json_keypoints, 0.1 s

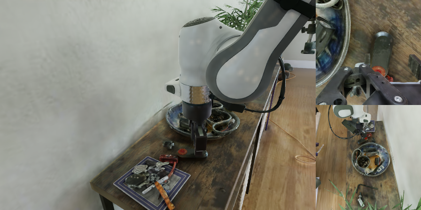R 559 2 58, 3 -9 -100, -57 82 -9, 62. Camera 370 433 421, 54 -72 -43, -82 -57 -7
{"arm": {"points": [556.0, 13.2, 177.2, 582.6, -31.3, 61.5, 535.9, 35.6, 54.0]}}

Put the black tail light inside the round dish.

{"arm": {"points": [562.7, 14.2, 166.4, 593.9, -31.7, 52.5, 547.6, 34.7, 42.3]}}
